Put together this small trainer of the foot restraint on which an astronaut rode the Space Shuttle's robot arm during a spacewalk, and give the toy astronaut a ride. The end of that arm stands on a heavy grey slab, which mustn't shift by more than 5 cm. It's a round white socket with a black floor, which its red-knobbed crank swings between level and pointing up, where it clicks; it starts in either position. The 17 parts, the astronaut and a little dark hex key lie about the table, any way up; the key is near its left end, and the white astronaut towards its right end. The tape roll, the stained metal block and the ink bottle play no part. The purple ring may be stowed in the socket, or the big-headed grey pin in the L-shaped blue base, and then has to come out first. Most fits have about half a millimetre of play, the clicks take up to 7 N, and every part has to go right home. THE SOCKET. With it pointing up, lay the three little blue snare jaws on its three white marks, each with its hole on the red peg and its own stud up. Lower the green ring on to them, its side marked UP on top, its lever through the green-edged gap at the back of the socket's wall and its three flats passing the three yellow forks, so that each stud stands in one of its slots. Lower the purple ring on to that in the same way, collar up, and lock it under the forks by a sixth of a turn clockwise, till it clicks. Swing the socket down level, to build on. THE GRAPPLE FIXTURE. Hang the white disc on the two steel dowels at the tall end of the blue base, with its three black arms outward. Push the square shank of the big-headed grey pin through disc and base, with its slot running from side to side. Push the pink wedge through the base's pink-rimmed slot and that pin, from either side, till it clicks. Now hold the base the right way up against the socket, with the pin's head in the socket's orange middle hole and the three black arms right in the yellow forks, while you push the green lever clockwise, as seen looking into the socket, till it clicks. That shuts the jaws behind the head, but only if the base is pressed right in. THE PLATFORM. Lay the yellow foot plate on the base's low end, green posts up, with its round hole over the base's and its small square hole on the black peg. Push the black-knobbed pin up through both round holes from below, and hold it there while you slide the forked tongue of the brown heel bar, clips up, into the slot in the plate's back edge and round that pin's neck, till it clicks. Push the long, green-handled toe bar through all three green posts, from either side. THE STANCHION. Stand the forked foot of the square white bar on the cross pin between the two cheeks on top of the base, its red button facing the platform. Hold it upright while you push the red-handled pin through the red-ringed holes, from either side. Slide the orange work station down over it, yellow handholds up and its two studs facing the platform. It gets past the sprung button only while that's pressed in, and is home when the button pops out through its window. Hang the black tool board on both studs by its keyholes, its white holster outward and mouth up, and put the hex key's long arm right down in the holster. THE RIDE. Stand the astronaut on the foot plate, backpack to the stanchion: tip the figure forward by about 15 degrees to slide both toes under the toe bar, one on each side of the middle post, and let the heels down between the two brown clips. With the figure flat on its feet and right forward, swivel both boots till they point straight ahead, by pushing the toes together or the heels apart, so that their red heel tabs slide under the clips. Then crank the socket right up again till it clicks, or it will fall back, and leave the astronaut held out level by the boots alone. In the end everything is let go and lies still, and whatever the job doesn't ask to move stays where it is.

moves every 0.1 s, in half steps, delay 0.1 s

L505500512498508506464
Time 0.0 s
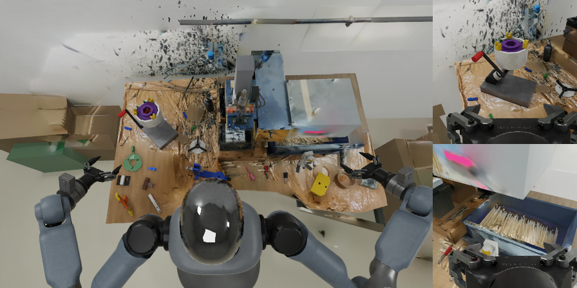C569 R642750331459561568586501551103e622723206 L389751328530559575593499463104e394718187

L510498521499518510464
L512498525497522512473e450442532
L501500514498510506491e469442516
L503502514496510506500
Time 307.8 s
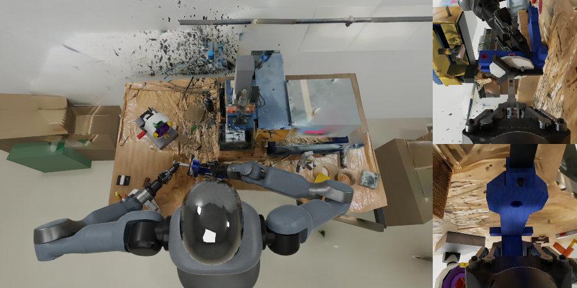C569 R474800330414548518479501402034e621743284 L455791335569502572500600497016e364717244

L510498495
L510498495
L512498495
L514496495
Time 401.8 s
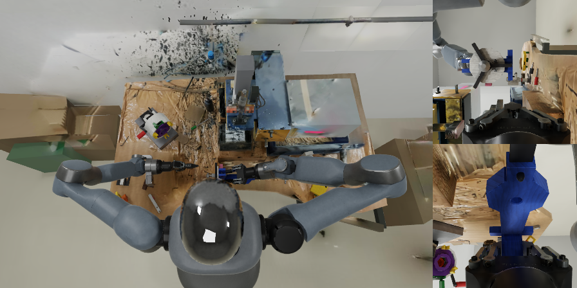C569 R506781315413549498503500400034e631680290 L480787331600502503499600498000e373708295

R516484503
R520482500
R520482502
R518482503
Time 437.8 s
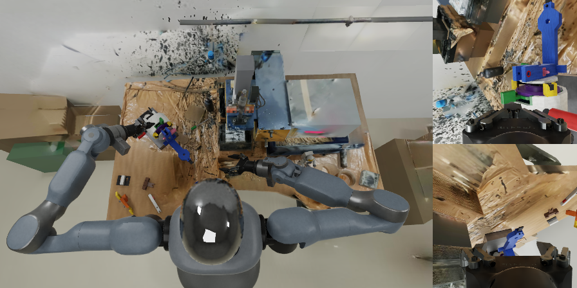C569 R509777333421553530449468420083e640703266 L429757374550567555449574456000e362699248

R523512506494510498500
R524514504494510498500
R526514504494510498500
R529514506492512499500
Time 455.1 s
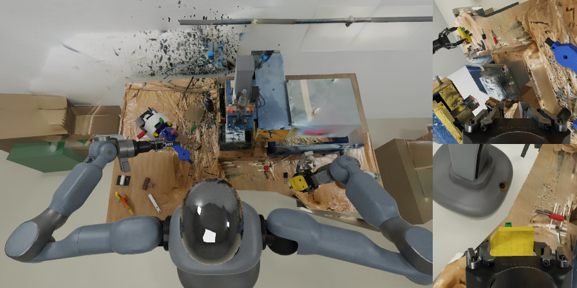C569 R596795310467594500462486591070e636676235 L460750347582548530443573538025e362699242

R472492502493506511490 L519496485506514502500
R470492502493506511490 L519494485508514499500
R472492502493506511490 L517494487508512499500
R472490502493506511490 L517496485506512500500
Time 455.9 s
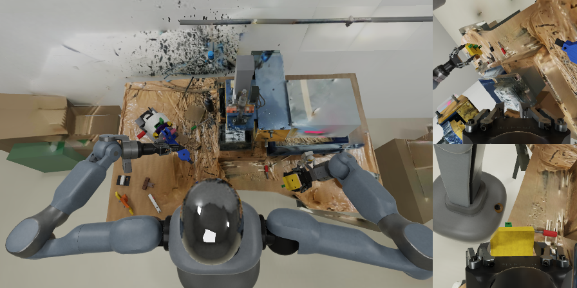C569 R586792310454589496471490595070e638678238 L466748341586546521450568553025e362699245

R472490502495506510490 L519496485508512501500
R470490500493506511490 L519494485508512499500
R472492500493506511490 L519494485508512499500
R480494502494504506490 L513496489504510500500
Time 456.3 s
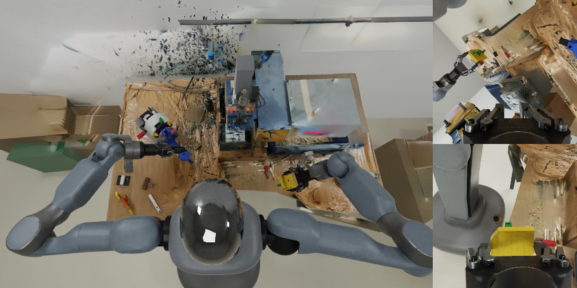C569 R580790310448585494476492597070e638680239 L469748338587546517454565561025e362699246

R480494502494504506490 L513496487504510500500
R474490502495504510490 L513496487506510502500
R472488502493504511490 L517494487508512501500
R472490500493506511490 L519492485508512499500
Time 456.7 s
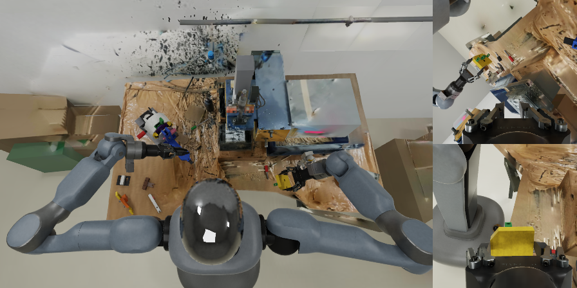C569 R575788310442581492480496598070e639681241 L472747335588546512459562567025e362699248

R470490502495506510490 L519494486508512499500
R480494500495504508490 L513496489506510500500
R478492500495504508490 L513496489506510502500
R474490502493504511490 L515496487506510502500
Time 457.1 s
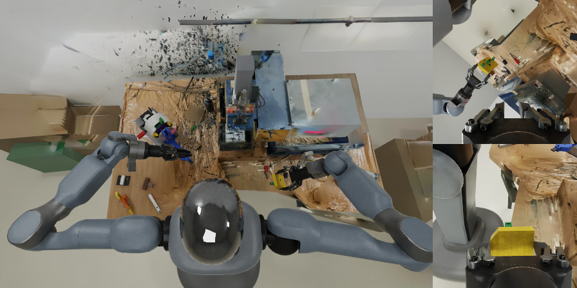C569 R570786311436576491484498599070e639683242 L475747332589546507464559572025e362698251

R472490500493504511490 L519492485508512499500
R472490500493504511490 L519492485508512499500
R472488500493506511490 L519494485508512501500
R478492500495504508490 L513494489506510502500
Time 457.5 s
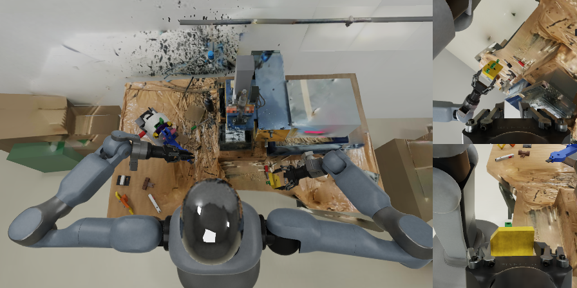C569 R565784311431571490487501599070e640684244 L478746330589546503469555577025e362698253

R480492500495504508490 L513494489506510500500
R474490502493504511490 L515494487508512499500
R472490500493504511490 L517494485508512499500
R472488500493504511490 L519494485508512501500
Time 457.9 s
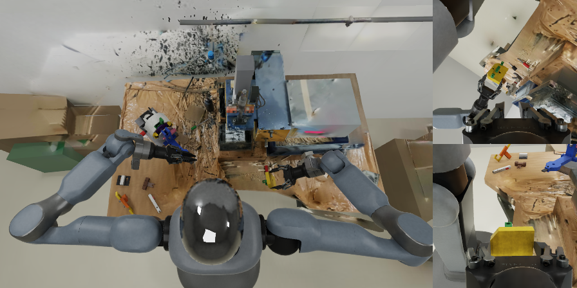C569 R560781311425565489490505599070e640686245 L481745327589546498476551583025e362698256

R472488500493504511490 L517494485508512501500
R478492502495502508490 L513494489506510500500e501510512
R480492500495502508490 L517500491504508500500e501512514
R478490502495504510490 L523508488502506500500
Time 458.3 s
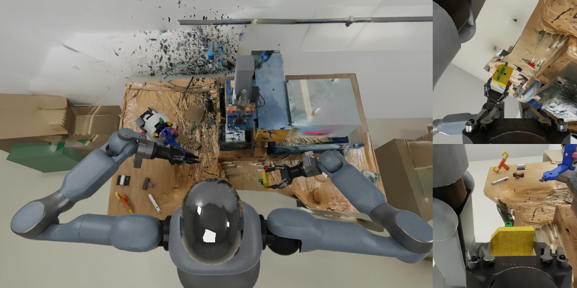C569 R555779311420559489492509599070e640688247 L485744324589546494482547586025e362699259

R476490500493504511490 L527510486502506500500
R476490502493504511490 L527508488504508500500
R476488502493502511490 L529510488504508502500
R476488500495502510490 L527510488504506502500
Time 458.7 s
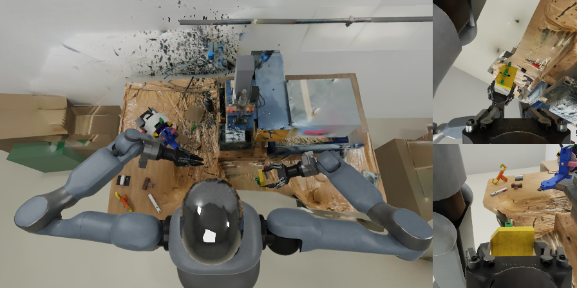C569 R550777312416553488494513599070e641690248 L490745323588547491485545588025e362700263

R484494501496502506490 L517506489
R482492499494502506490 L506504494
R476486502493504511490
R472486502493504513490
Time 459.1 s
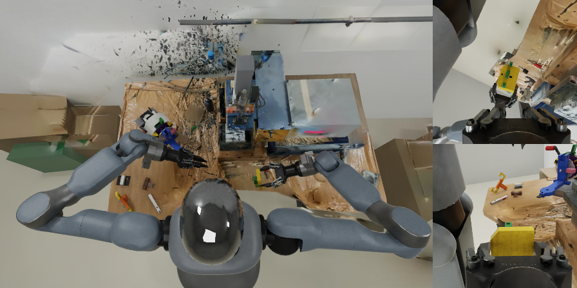C569 R547775312413548488495515599070e641691250 L492746321588547490487544589025e363700265

R472488502493504513490
R472486502493504513490
R482492501497502508490
R482490501497502508490
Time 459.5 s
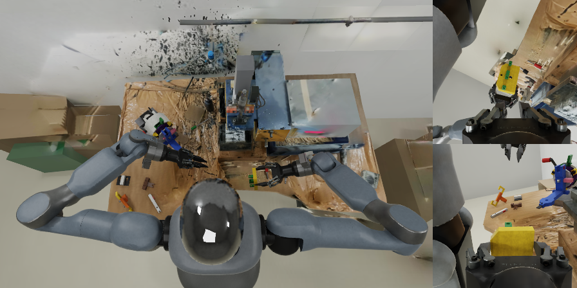C569 R542773313409540489497519598070e641693252 L492746321588547490487544589025e363700265

R478486504495502512490
R472486502493502515490
R472486502493504513490
R474486504493504513490
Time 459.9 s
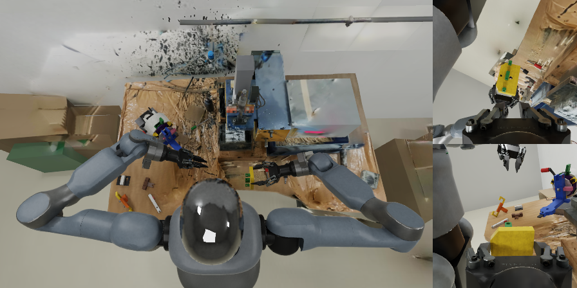C569 R537770313406532490497523597070e641696254 L492746321588547490487544589025e363700265

R474484502493502515490
R474484502493502515490
R474484504493504515490
R472484504495504514490
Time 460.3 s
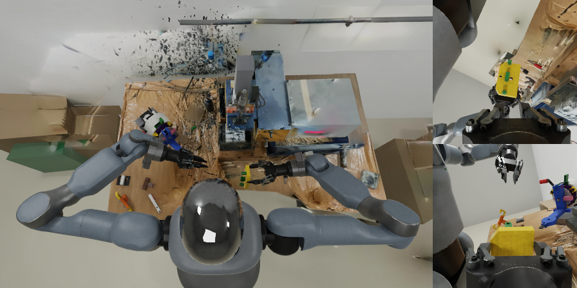C569 R532766315403521491497528596070e641699256 L492746321588547490487544589025e363700265

R476488504495504512490
R476486504493502513490
R476484504493502515490
R474484504495504516490 Le500490504
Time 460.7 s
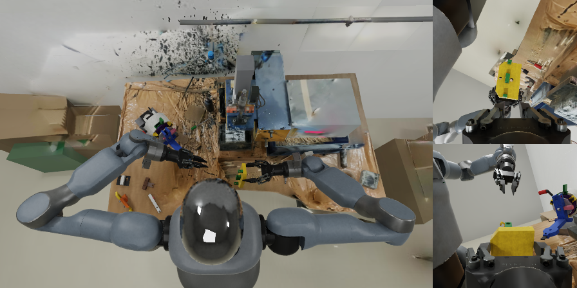C569 R527764316401512493497531595070e641702258 L492746321588547490487544589025e363700265

R474484504493504517490 Le500488504
R480488504495502512490 L500496502
R480488504495502512490
R478484506493504515490
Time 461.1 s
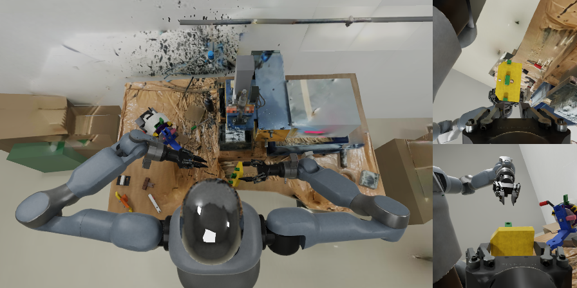C569 R523761317400502495496534594070e640706261 L492746321588547490487543589025e363699265

R474482504493504517490
R474484506495504516490e494536506
R482490503497502510490e496528502
R484488505495502512490
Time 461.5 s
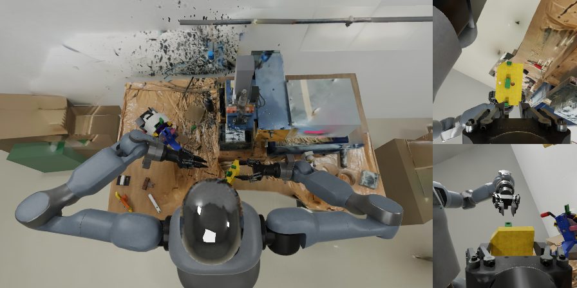C569 R518757318400491498495537593070e639712263 L492746321588547490487544589025e363698265

R481484510495504516490
R476484506495504518490
R478488506495502516490
R486492503497500510490
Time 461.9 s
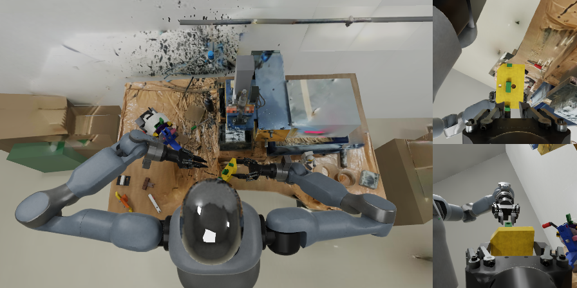C569 R514754319402479501493539592070e638717265 L492746321588547490487544589025e363698265

R488492505497502508490
R486490505497504512490
R484490503495502514490
R486492503495502510490
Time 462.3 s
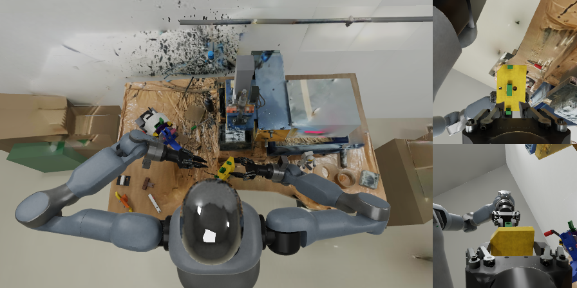C569 R511753320404472503491541591070e637721267 L492746321588547490487544589025e363698265

R488492505497502508490
R488492503499502510490
R488492503499502510490
R490494503499502508490
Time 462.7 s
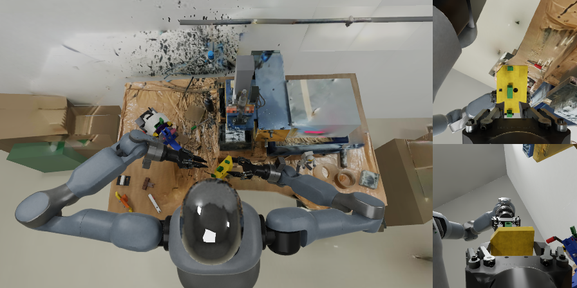C569 R510751321406467505491542590070e635725268 L492746321588547490487544589025e363698265

R492494503498500506490
R492494503496500506490e491524493
R492494503496502506490e491526491 Le500490504
R492494503499502508490 Le500488504
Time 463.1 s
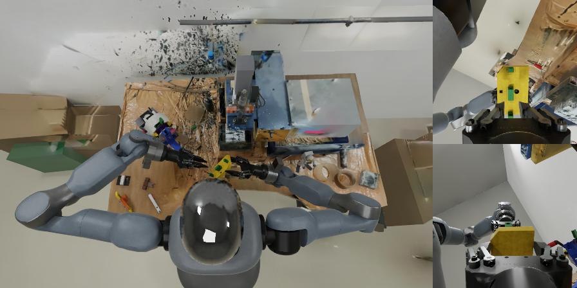C569 R508750322408463507490543590070e634728268 L492746321588547490487544589025e363698265

R490494503499502508490
R490494505499502508490
R492494503499502508490
R492494503498500506490
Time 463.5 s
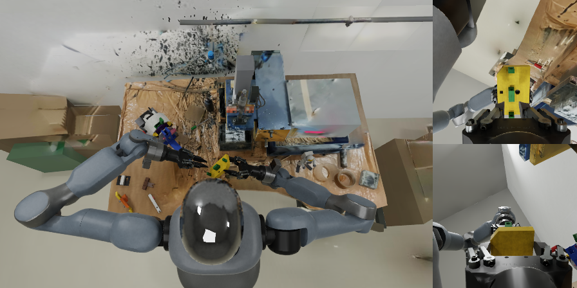C569 R506750323410458509489543590070e632732267 L492746321588547490487544589025e363697265

R492494503498500506490
R492494503498502506490
R496496502e493516490
Re495512490
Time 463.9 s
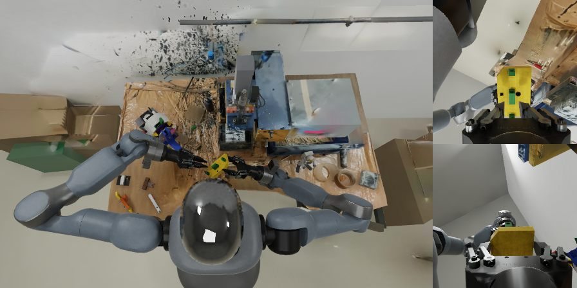C569 R505749323411455510488543589070e631735268 L492746321588547490487544589025e363697265

hold
hold
hold
L508504501
L514510501
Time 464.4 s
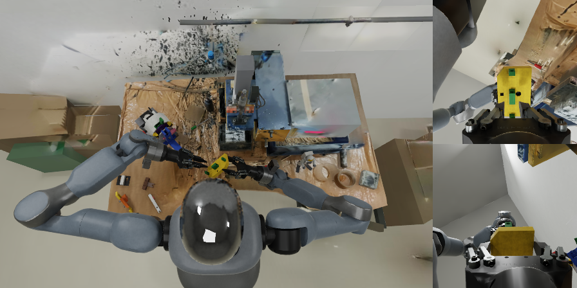C569 R505749323412454510488544589070e631736267 L492746321588547490487544589025e363697266

L516514499498498500500
L514514497
L514512495
L508506497
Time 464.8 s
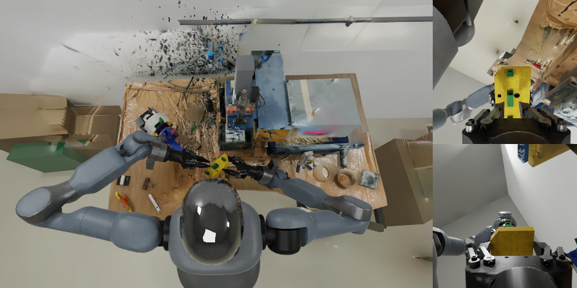C569 R505749323412454510488543589070e631736267 L495748322588547491486544589025e363697268

L508506497
L510508497
L510508495
L510506495
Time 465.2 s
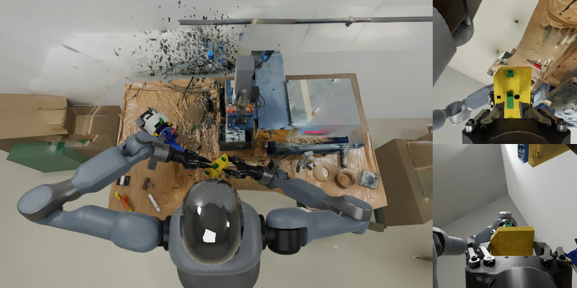C569 R505749323412454510488543589070e631736267 L498750321588547491486544589025e364697271

L508506497
L508508497
L508508497
L508506497
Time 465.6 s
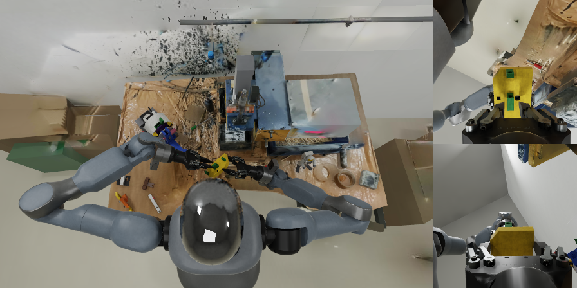C569 R505749323412454510488543589070e631736267 L499751321588547491486544589025e364697272

L508506495
L506506496
L506506496
L508506497
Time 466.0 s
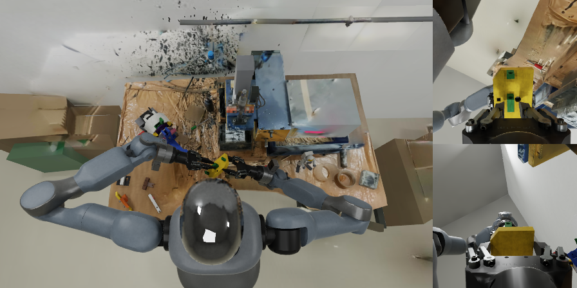C569 R505749323412454510488543589070e631736267 L500751321588547491486544589025e364697273

L508506497
L508506497
L506504498
L502504496e502490506
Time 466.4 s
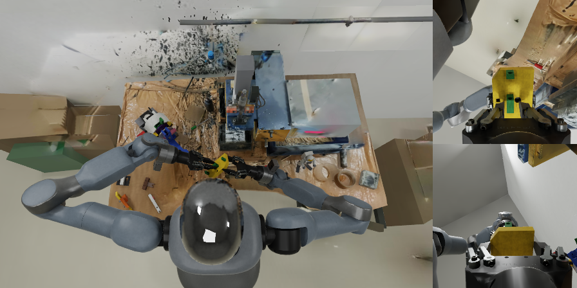C569 R505749323412454510488543589070e631736267 L502752321588547491486544589025e365697275

L500502498e500490504
hold
hold
hold
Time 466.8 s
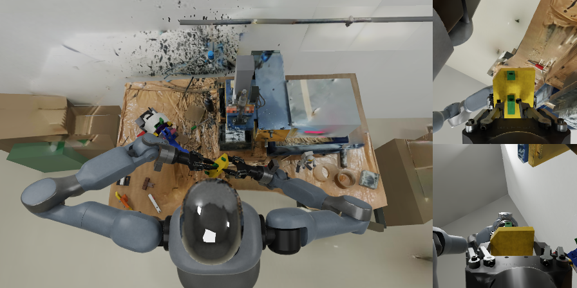C569 R505749323412454510488543589070e631736267 L502752321588547491486544589025e365696275

L500502500498500500475
L500502500498500500475
L500502500498500500484
L498502500500500502488
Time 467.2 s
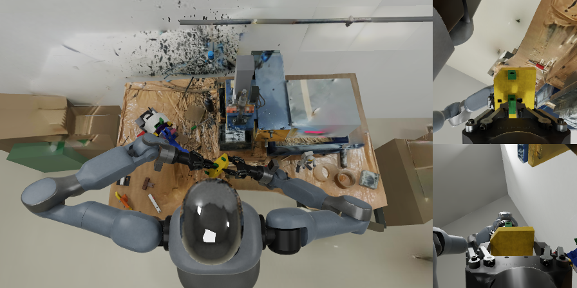C569 R505749323412454510488544589070e631736267 L502752320588547490486545588012e365696276

L498502500500500500488
L498502502500500500488
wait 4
R500500500500500500514
R500500500500500500512
R500500500500500500510
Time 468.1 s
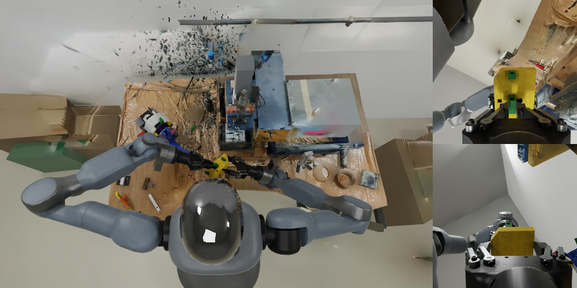C569 R505749323412454510488543589075e631736267 L502752321588547490486545588012e365696276

L502496498
L504496496
L504496496
L502498496
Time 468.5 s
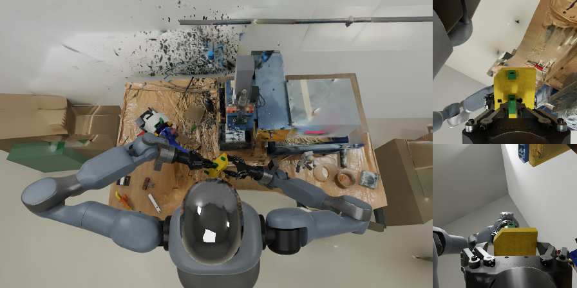C569 R505748323412454510488543589081e631736267 L502753321588547490486545588012e365696276

hold
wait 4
R510506499 L492504505500496506490
R522512496 L485510511501494510490
R528516496 L483510515503494512490
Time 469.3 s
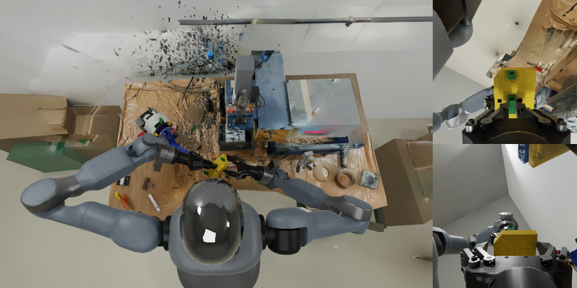C569 R506749323412454510488543589081e631736266 L501753320587549491484545588012e365696275

R528518496 L479514520503494512490
R528516494 L478514524503492512490
R526518498e500502480 L479512520501494512490
R516512499e500506480 L489504511501496508490
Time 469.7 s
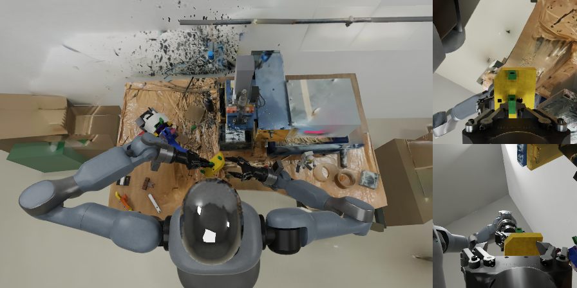C569 R512752322412454510488543589081e632735265 L497757323582557495476542587012e364695273

R506506500 L487504513503496508490
L481510515503494512490
L477514518503494514490
L479512516501494512490
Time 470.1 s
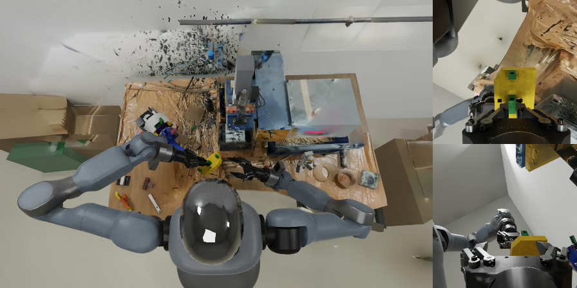C569 R513753322412454510488543589081e632735263 L493759326578563498470539587012e364694273

L479512518501494514490e502482502
L485506513503496510490e502480504
L485508513503496510490
Re497508488 L481514514501494512490
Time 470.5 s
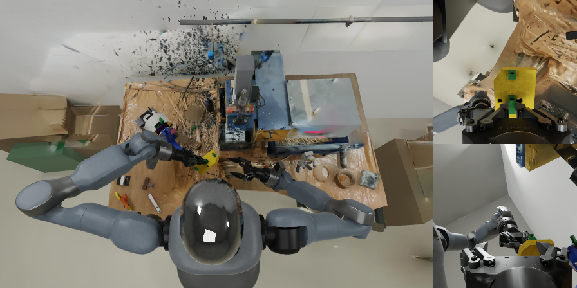C569 R513753322412454510488543589081e632736263 L490761328573568501464537586012e364692273

Re497510486 L479514516501494514490
L479514516501494514490
L479512516501494512490
L485508511503496508490e504478504
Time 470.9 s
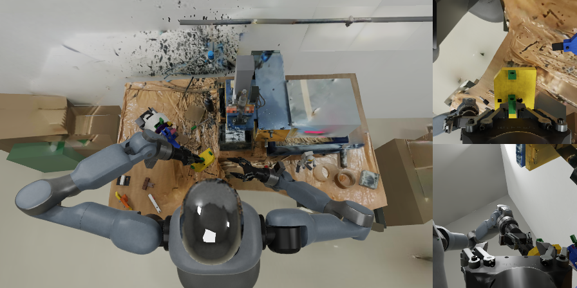C569 R513753322412454510488544589081e631736261 L485765331565576505456532584012e365690274

L485508513503496510490e505472508
L479512514501494514490
L477514516501494514490
L479514516501494514490
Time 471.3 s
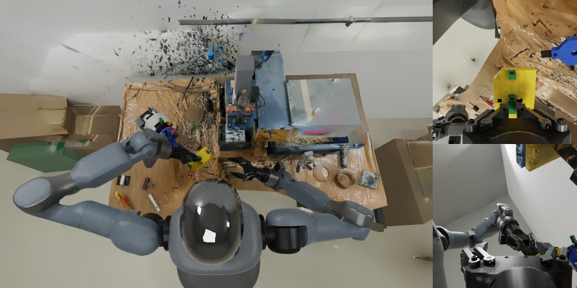C569 R513753322412454510488543589081e631737261 L482767333560580508452528583012e366687276

L477512516501494514490
L483508513503496510490
Re497508490 L481510515503496510490
Re497508488 L479512514501494512490e513464515
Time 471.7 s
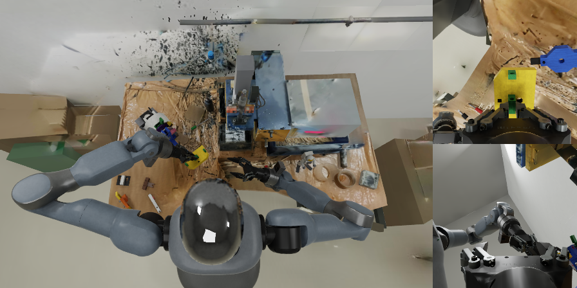C569 R513753322412454510488543589081e631737261 L478769336553584510447524581012e367682278

L475514518501494514490e515458517
L475512520501494514490
L475514520501492514490
L481510514503494510490
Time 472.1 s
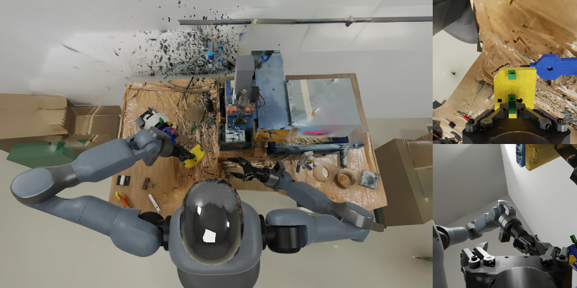C569 R513753322412454510488543589081e631738260 L473773339543589513440518578012e370675281

L481510512503496510490e521454514
L479512514501496512490e530440522
L473512518501494516490
L475512520501492514490
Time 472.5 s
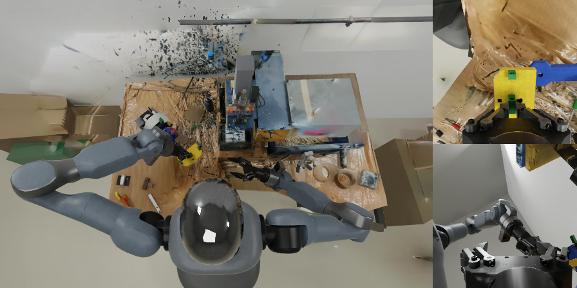C569 R513753322412454510488543589081e631738260 L470775341536592515437512576012e374668285

L479510516501494512490
L481510514501496510490e534448519
L487508507500498506490e537440515
L487506509502498506490
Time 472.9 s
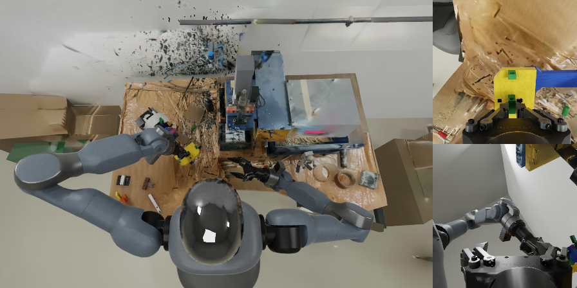C569 R513753322412454510488543589081e631738260 L467777343529594516434508575012e379661289

L489510509502498506490
Re497506490 L490512507500498506490e531466518
Re497508490 L492514505e540456519
L491510509500498504490
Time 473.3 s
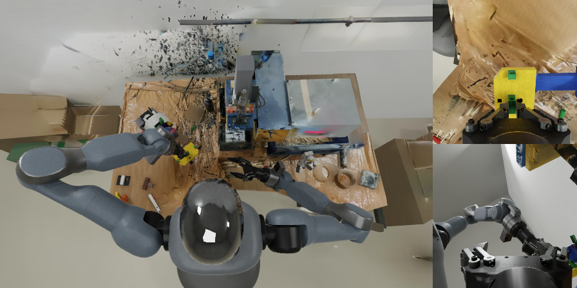C569 R513753322412454510488544589081e631738259 L466780344527595516433506574012e384655291

L490510507
L492508507502498504490e529472512
L492510505e537464513
L492506505500498504490
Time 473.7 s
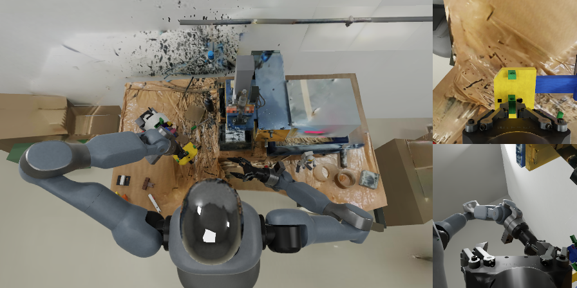C569 R513753322412454510488543589081e630739259 L465782345525595517432504574012e389651294

L492508503
L492508507500498504490
L492508507e527480512
L494508506e531478512
